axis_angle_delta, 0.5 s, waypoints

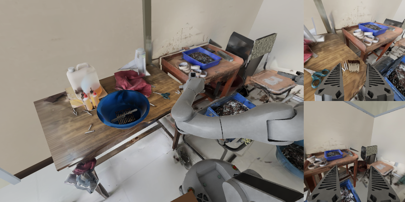R 355 -548 253, 88 -41 -25, -42 -91 1, 119. L 676 56 85, 70 -33 -63, -43 -91 0, 98. Camera -70 685 792, 68 -29 -68, -40 -92 0

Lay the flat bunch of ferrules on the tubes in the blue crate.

right position: 0.0 0.0 0.0; rotation: -0.82 -0.22 -0.53 0.1; gripper: 11.9
left position: 3.5 -1.6 -5.6; rotation: 0.40 0.88 0.26 4.1; gripper: 8.7
